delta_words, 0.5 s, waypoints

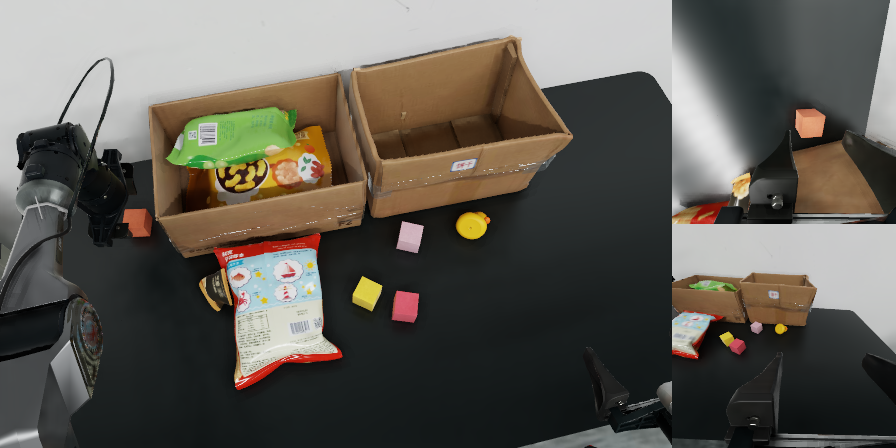R 346 606 143, -19 38 91, 97 -5 23, 100. L -331 731 387, -1 99 15, -3 -15 99, 65. Camera 800, 0 89 45, 100 0 0

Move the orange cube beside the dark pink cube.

R right 0 L down 42 away 6 tipaway 0 close 40
